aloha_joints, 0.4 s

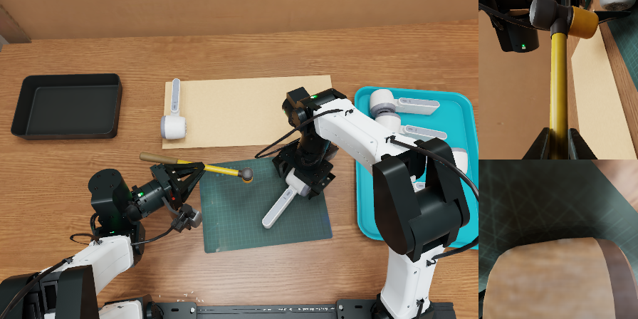R joints 23 121 85 -68 -13 65, 290 -85 34, -32 12 -94, -67 -73 13, 82. L joints 7 84 14 48 61 100, 294 135 139, 55 -82 -17, -22 5 -97, 13. Camera 65 39 801, 35 2 -94, -1 -100 -2
[0.118, 1.464, 0.250, 0.843, 1.068, 1.746, 0.14, 0.410, 2.113, 1.481, -1.192, -0.234, 1.127, 0.88]

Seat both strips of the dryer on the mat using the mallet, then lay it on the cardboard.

[-0.010, 1.566, 0.233, 0.968, 1.073, 1.749, 0.00, 0.299, 2.243, 1.639, -1.346, -0.382, 0.929, 0.88]
